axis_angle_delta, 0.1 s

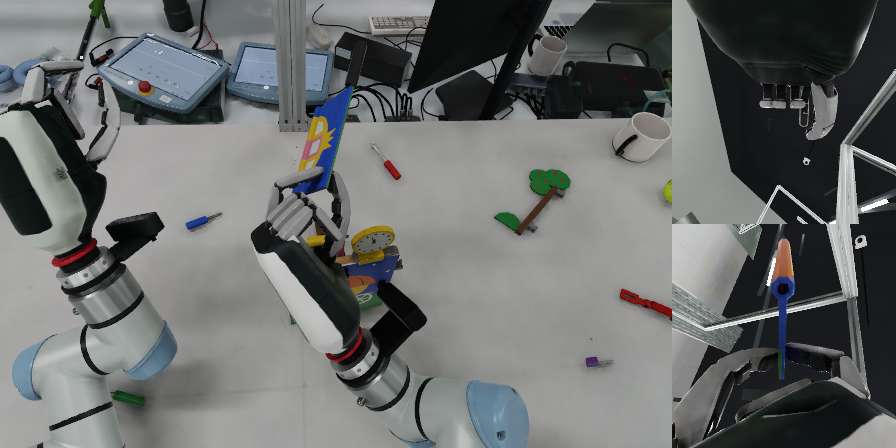R 513 -34 402, 76 -37 53, 10 88 47, 4, tips 22 116 198, 29 134 200, 11 102 144, -14 105 142, -31 108 141. L 629 242 439, 93 -32 17, 8 64 77, 23, tips -28 102 209, -31 138 211, -15 98 148, 10 103 143, 26 109 141. Camera 189 -13 804, 52 -6 -85, -5 -100 4

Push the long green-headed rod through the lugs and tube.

right rotation: -0.71 0.21 0.67 0.1; gripper: 0.0; thumb: 0.0 0.0 0.0; index: 0.0 0.0 0.0
left position: 1.1 3.4 -6.5; rotation: -0.06 0.99 0.11 13.5; gripper: 3.0; thumb: 0.0 0.0 0.0; index: 0.0 -0.1 0.0; ring: 0.0 0.0 0.0; little: 0.0 0.0 0.0
